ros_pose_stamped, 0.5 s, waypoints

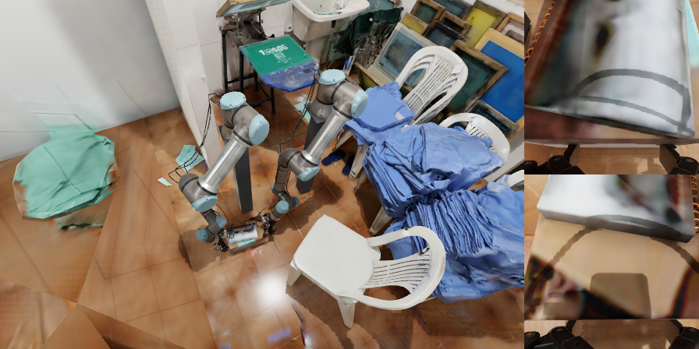R -245 174 -773, 1 38 -93, 100 2 2, 88. L -251 467 -771, 3 -40 -92, -100 -2 -3, 88. Camera -914 440 999, 52 -19 -83, -34 -94 0
right_pose: {position: {x: -0.2453, y: 0.1738, z: -0.7728}, orientation: {x: -0.686, y: -0.702, z: -0.142, w: 0.129}}
right_gripper: {position: 0.0876}
left_pose: {position: {x: -0.2505, y: 0.4669, z: -0.7708}, orientation: {x: 0.697, y: -0.687, z: 0.154, w: 0.134}}
left_gripper: {position: 0.0876}

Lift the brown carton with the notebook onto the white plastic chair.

right_pose: {position: {x: -0.2500, y: 0.1755, z: -0.7328}, orientation: {x: -0.688, y: -0.698, z: -0.149, w: 0.132}}
left_pose: {position: {x: -0.2586, y: 0.4592, z: -0.7358}, orientation: {x: 0.697, y: -0.687, z: 0.156, w: 0.135}}
